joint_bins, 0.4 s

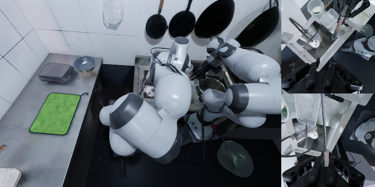R joints -36 -46 23 -161 40 102 48, 288 -266 578, -3 42 -91, -100 -9 -1, 22. L joints -2 -41 -47 -145 -37 123 35, 260 -56 626, 12 -18 -98, -88 -48 -2, 44. Camera -259 311 1274, 53 -16 -83, -17 -98 8

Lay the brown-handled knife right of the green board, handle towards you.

143 134 139 136 134 125 122 0 128 128 126 130 129 128 127 127
